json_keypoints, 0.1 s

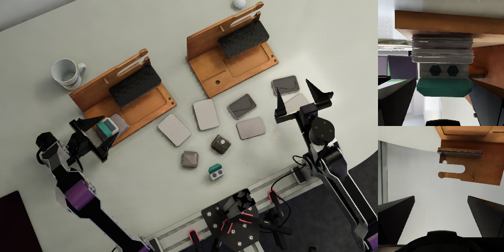R 234 -321 187, 98 -17 -14, 16 98 -11, 89. L 402 225 73, 27 -94 -21, 96 28 -2, 70. Camera -22 148 1407, 23 -11 -97, -44 -90 0
{"right": {"points": [116.7, -300.9, 203.9, 225.2, -374.8, 193.2, 242.3, -268.0, 181.6]}, "left": {"points": [370.1, 337.5, 98.2, 445.2, 237.2, 71.9, 359.2, 212.2, 74.0]}}

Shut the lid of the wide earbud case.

{"right": {"points": [116.7, -301.0, 203.9, 225.2, -375.0, 193.2, 242.4, -268.2, 181.7]}, "left": {"points": [366.0, 333.7, 143.6, 446.5, 240.0, 109.4, 361.8, 209.2, 113.4]}}
